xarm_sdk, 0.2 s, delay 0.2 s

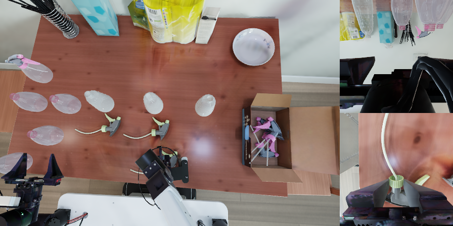R 219 -82 27, 5 8 -100, 99 13 6, 28. L 243 309 183, 100 3 -3, -3 100 3, 88. Camera 310 -146 713, 18 7 -98, 6 -100 -6
right.set_servo_cartesian([218.9, -82.1, 27.0, 176.4, -3.9, 97.8])
right.set_gripper_position(268)
left.set_servo_cartesian([242.5, 308.6, 183.1, 134.8, 87.2, 136.5])
left.set_gripper_position(850)

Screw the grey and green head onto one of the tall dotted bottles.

right.set_servo_cartesian([219.4, -81.5, 22.1, 176.3, -4.0, 97.8])
right.set_gripper_position(0)
